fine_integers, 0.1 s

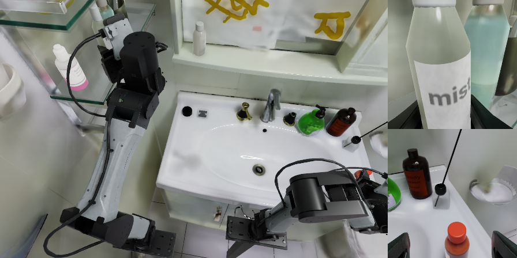R 113 -588 168, 82 -54 -22, -55 -83 -1, 69. L 354 210 542, 78 63 0, 63 -78 0, 35. Camera -144 29 881, 57 -3 -82, -7 -100 -1
11336,-58774,16760,21144,-6488,17005,6936,35420,21050,54199,-18357,-6447,-18274,3535

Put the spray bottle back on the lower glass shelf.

11348,-58761,16743,21143,-6496,16998,7015,35360,21158,53809,-18421,-6261,-18074,2784
